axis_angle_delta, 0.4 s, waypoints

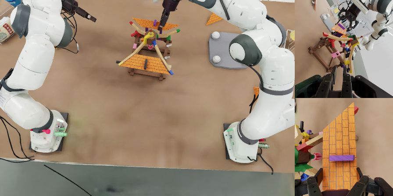R 536 -52 219, -32 30 -90, 92 -12 -37, 75. L 542 318 239, -38 -90 -22, -49 0 87, 18. Camera -262 -6 1205, 35 0 -94, 5 -100 2

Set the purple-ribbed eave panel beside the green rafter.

right position: -0.1 0.1 -1.0; rotation: 0.98 0.09 0.20 0.5; gripper: 3.6
left position: 0.0 0.0 0.0; rotation: 0.70 -0.68 0.22 0.1; gripper: 1.8
